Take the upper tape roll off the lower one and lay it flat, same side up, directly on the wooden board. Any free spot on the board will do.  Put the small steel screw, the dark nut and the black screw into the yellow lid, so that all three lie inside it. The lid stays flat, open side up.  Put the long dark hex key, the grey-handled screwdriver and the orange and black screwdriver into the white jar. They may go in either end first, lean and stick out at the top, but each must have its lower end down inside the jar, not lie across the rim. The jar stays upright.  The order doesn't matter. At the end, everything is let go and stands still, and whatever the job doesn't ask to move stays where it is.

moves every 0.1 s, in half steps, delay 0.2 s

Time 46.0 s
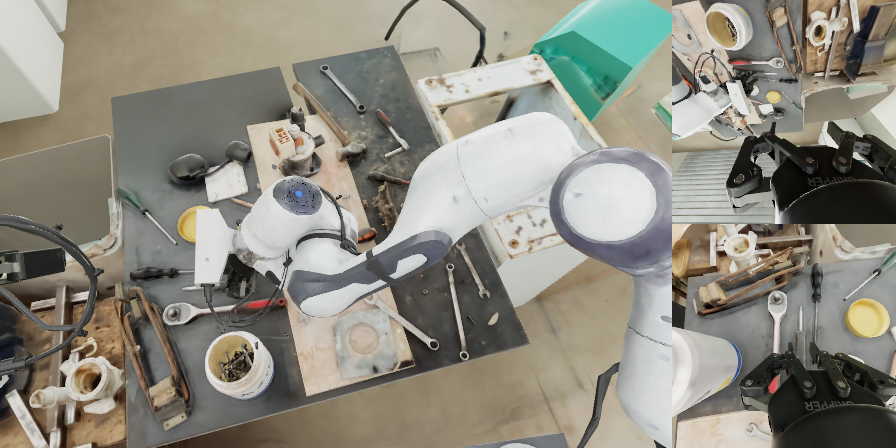C562 R441701321451587494488500599034e572593304 L404617298495588547401500488089e433573150

R504498499
R504498499
R504498499
R504498499
R504498499
R503500497
R504500495
R502500494
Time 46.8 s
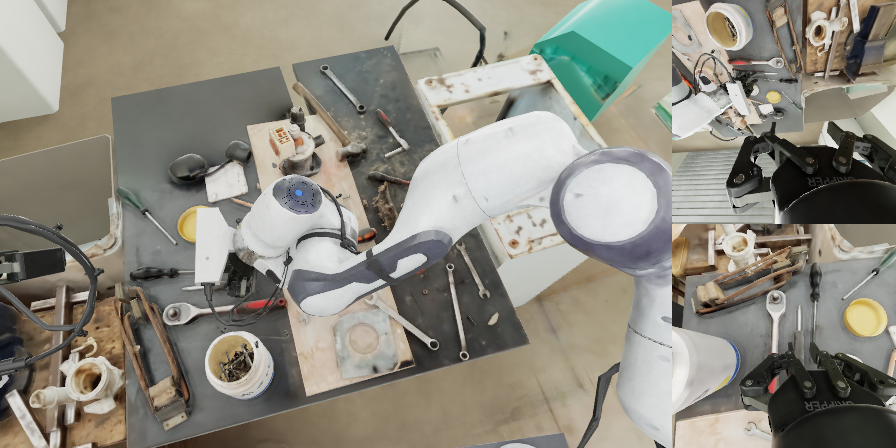C562 R442701322451587494488499599034e572592303 L404617298495588547401500488089e433573150

R502500494
hold
hold
R500500500498506499500
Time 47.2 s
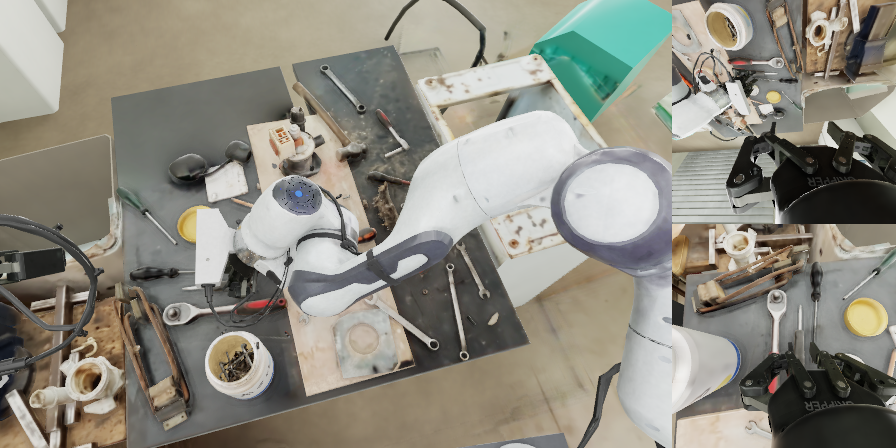C562 R442701322451587494487499599034e572592303 L404617298495588547401500488089e433573150

R500500500497506501500
R501504503491504501507
R503510505484502503507
R503512505482500505507
R497514503485494508500
R489516501486488510500e524556524
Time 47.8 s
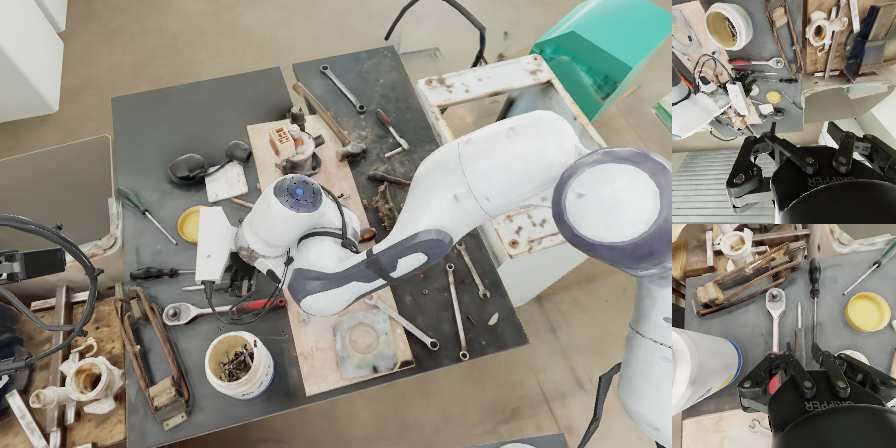C562 R444702322452588493492503600041e572592303 L404617298495588547401500488089e433573150

R482516498490484511500
R478516497496480513500
R477518499502474513500
R477518499506474513500
